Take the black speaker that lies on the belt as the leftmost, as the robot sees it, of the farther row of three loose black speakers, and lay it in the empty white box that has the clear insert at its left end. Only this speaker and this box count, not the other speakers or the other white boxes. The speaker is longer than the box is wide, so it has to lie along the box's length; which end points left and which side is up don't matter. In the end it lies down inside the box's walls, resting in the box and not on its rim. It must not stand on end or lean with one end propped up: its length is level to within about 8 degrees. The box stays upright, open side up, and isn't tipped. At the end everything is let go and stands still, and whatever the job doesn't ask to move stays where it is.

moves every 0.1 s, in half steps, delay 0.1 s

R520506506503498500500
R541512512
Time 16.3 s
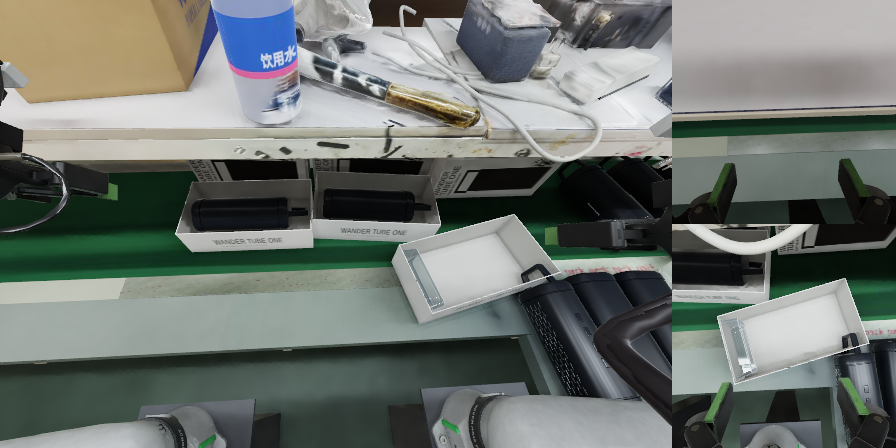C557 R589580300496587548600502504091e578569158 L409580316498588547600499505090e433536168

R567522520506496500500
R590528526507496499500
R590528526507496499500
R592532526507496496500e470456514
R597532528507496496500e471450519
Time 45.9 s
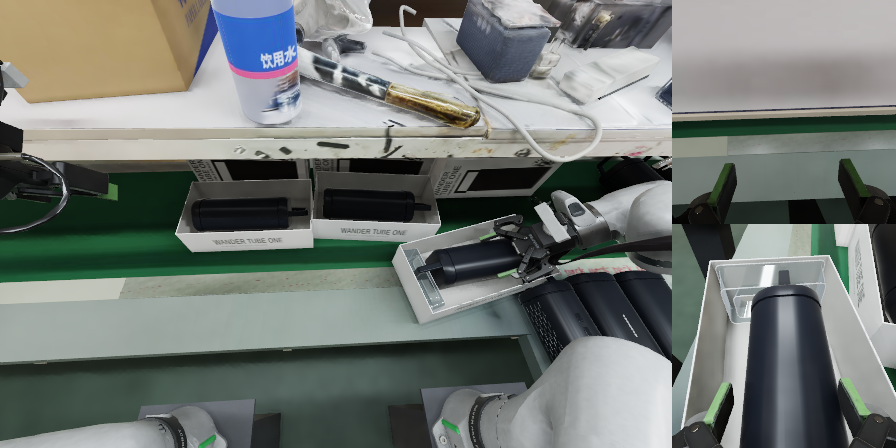C557 R595645321418556488481494598091e654564217 L409580316498588547600499505090e433536168

R537438469506498521500
R541434456505500520500
R542430448506500516500
R542430445507500513500
R535438452505500509500e476506441
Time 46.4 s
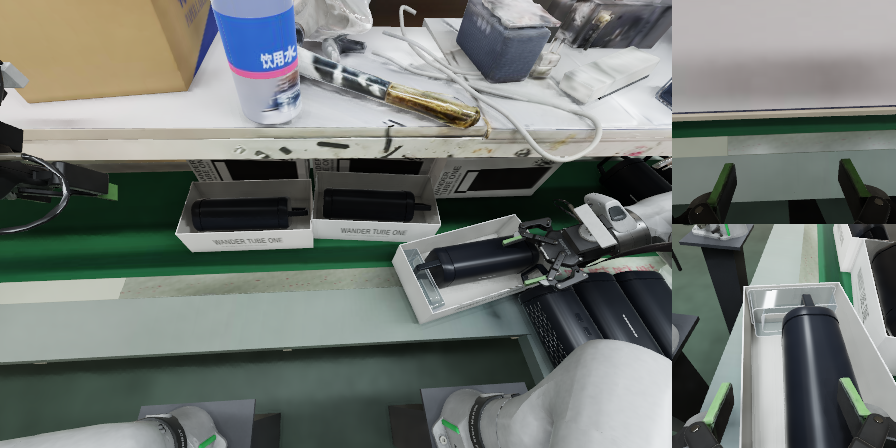C557 R602634312414549487481493598091e651565208 L409580316498588547600499505090e433536168

R527448459505500506500e478506452
R514466479505500506500
R502478496505500506500
R493488507504498507500
R490490509504498507500
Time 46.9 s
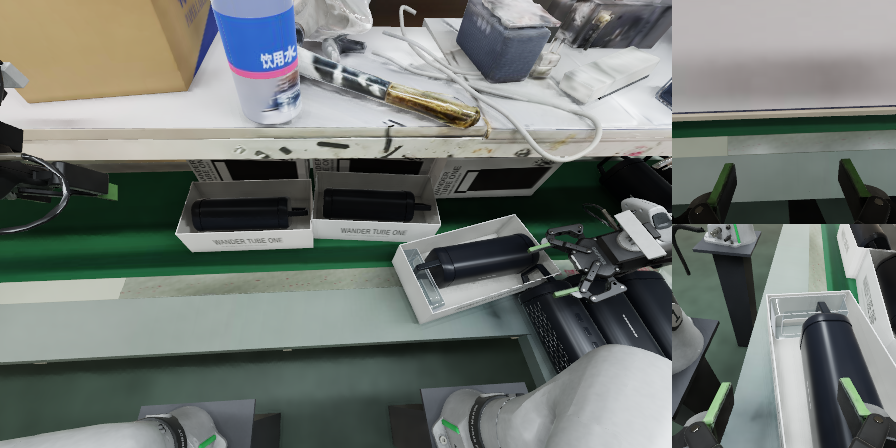C557 R608628305413548487482493598091e647564200 L409580316498588547600499505090e433536168

R490492509504498507500
R491492511504498507500
R491492511504498507500
R491492511504500507500
R492492512505500506500
R492492512505500506500
R492492512505500506500
R492492512505500506500
R492492512505500506500
R492494512505500506500
R495496510504500504500
R497498508
R498500507
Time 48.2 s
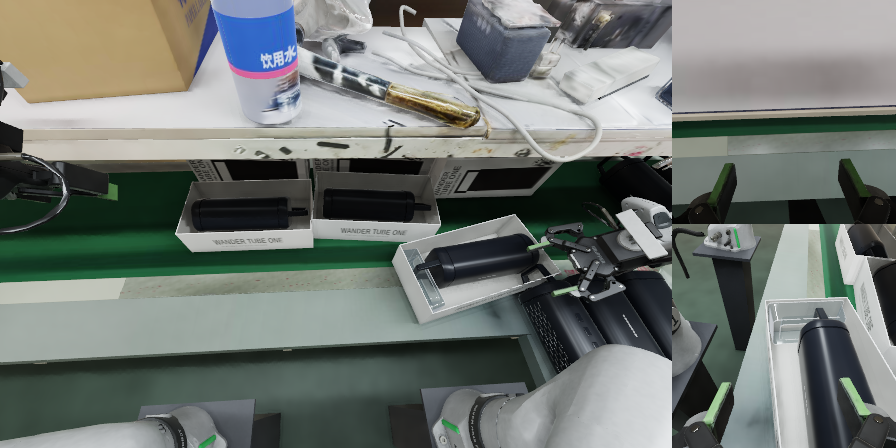C557 R607627305412546488482491598091e647565199 L409580316498588547600499505090e433536168

R500502506
R500502506
R500502506
R500502506
R501502504
R501504504
R504504504
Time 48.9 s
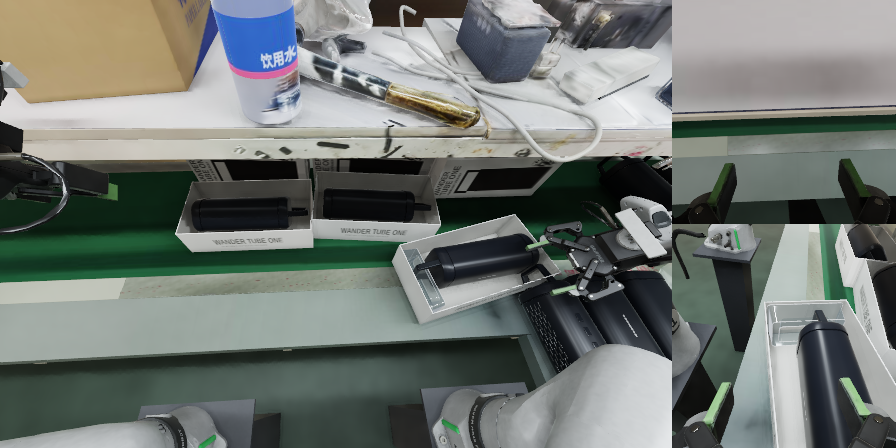C557 R606626306412546488481490598091e647565200 L409580316498588547600499505090e433536168

R504504504
R504504504
R504504504
R504504504
R504502502
R504502502
R503502500
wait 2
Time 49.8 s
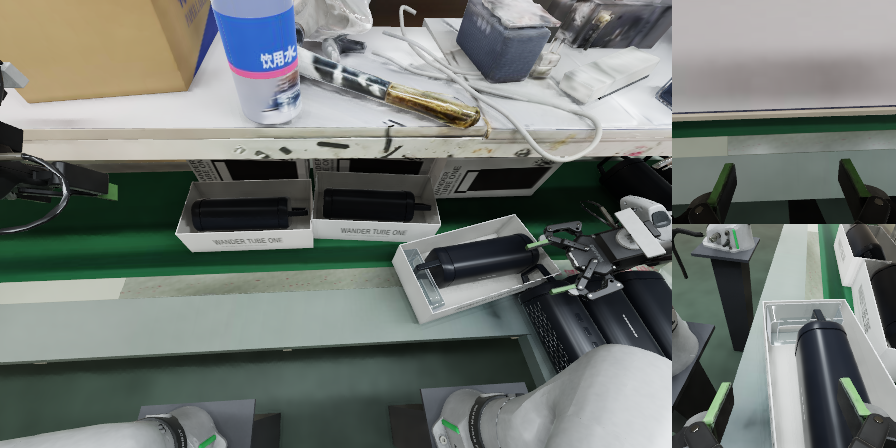C557 R606626306412546488482490598091e647565200 L409580316498588547600499505090e433536168

hold
hold
hold
hold
hold
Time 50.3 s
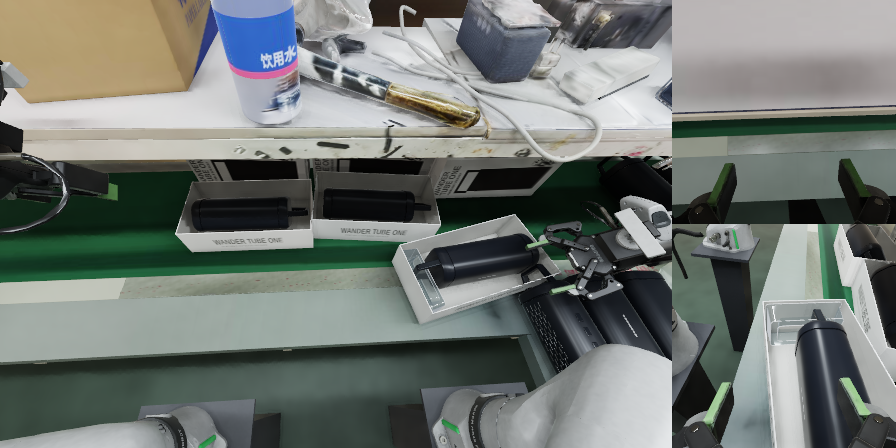C557 R606627306412546488482490598091e647565200 L409580316498588547600499505090e433536168

done
